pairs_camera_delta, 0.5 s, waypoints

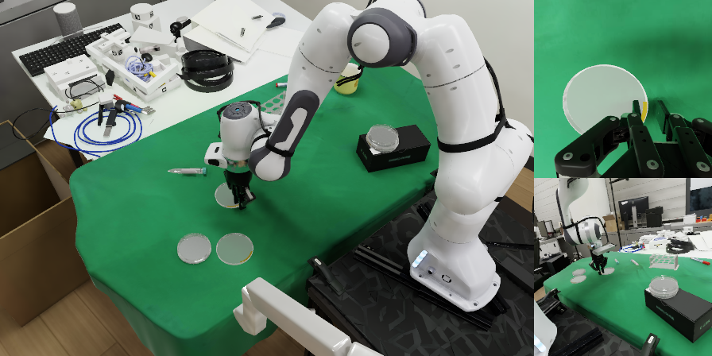R -78 73 1341, -2 68 73, 55 62 -56, 25. Camera 1053, 1 -68 -74

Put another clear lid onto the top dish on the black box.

position x=+0 y=+0 z=+0 rotation rx=+0.0 ry=+0.0 rz=-0.1 grip=-24
